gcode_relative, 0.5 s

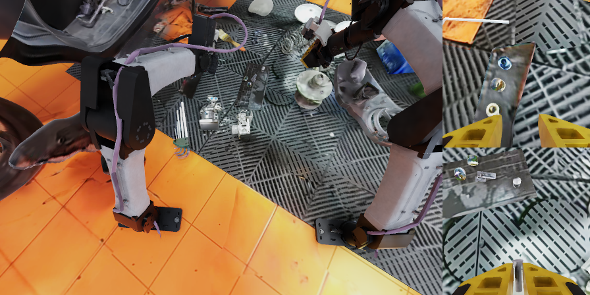R 550 -174 132, 32 49 -81, 90 -44 9, 7. L 581 180 85, 72 7 -69, -13 -96 -23, 28. Camera 75 68 565, 30 5 -95, 7 -100 -3

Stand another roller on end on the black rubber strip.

T1 G91 G1 X3.0 Y-55.3 Z11.8 A-1.5 B-0.8 C-2.8 S0.0
T2 G91 G1 X-6.1 Y-29.4 Z1.2 A5.9 B4.6 C-10.8 S26.9
